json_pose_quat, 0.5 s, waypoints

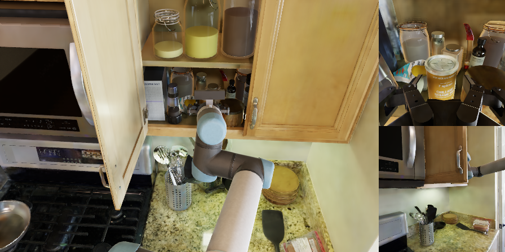R 769 5 594, 94 6 -34, 7 -100 1, 63. Camera -117 -5 1166, 80 7 -60, 8 -100 0
{"arm": {"position": [0.769, 0.005, 0.594], "rotation": [0.017, -0.819, -0.032, -0.573], "gripper": 0.063}}

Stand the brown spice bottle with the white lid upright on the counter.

{"arm": {"position": [0.779, 0.008, 0.592], "rotation": [0.018, -0.819, -0.031, -0.573], "gripper": 0.007}}
